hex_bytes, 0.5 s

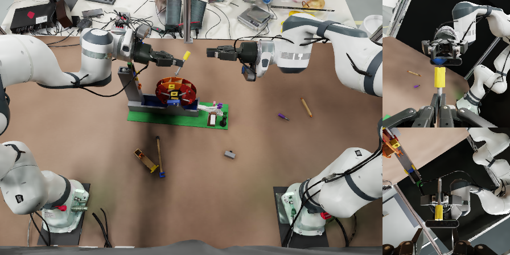R 82 642 629, -100 2 1, -2 -54 -84, 43. L -30 680 611, 97 19 -14, -2 -54 -84, 7. Camera 1092, 2 90 45, 100 -2 0

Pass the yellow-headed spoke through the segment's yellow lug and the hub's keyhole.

8008008008008008008418048027FE800800800FFF
